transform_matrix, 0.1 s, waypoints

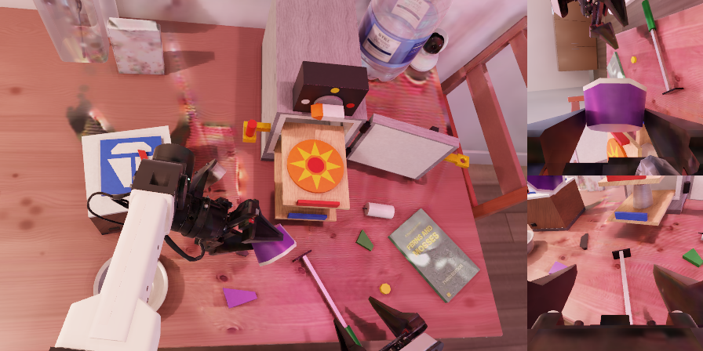R 199 -75 109, 82 45 -36, 41 -89 -20, 82. L 310 90 197, -19 -89 -42, 3 42 -91, 58. Camera 147 201 847, 38 -16 -91, -6 -99 15
right matrix: 0.407 0.406 0.818 0.199 -0.017 -0.892 0.451 -0.075 0.913 -0.198 -0.356 0.109; gripper: 0.082
left matrix: -0.981 0.027 -0.191 0.310 0.185 0.422 -0.888 0.090 0.057 -0.906 -0.419 0.197; gripper: 0.058

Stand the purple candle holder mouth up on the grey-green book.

right matrix: 0.342 0.412 0.845 0.214 -0.122 -0.872 0.474 -0.069 0.932 -0.265 -0.247 0.132; gripper: 0.083
left matrix: -0.969 -0.105 -0.223 0.314 0.167 0.387 -0.907 0.068 0.181 -0.916 -0.357 0.192; gripper: 0.048
